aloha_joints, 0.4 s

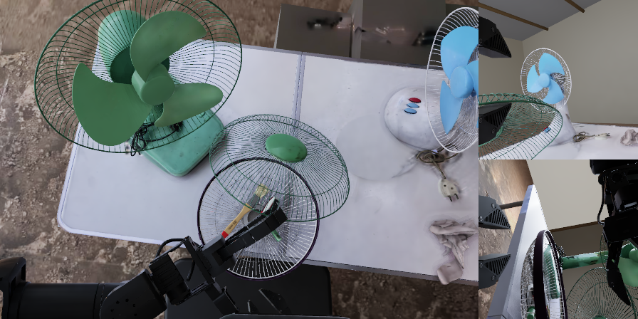R joints 3 -28 98 -58 16 -68 -69, 67 -11 25, 73 68 -1, 67 -72 -17, 34. L joints -32 65 -100 -142 -72 35 12, 258 -42 245, 56 -83 7, 16 3 -99, 61. Camera 198 37 993, 22 0 -98, 1 -100 0
[-0.562, 1.131, -1.743, -2.472, -1.258, 0.605, 0.212, 0.56, 0.050, -0.494, 1.716, -1.010, 0.286, -1.183, -1.201, 0.31]

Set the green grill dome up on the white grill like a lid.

[-0.510, 1.235, -1.795, -2.500, -1.302, 0.592, 0.336, 0.56, 0.050, -0.494, 1.716, -1.010, 0.286, -1.183, -1.201, 0.32]
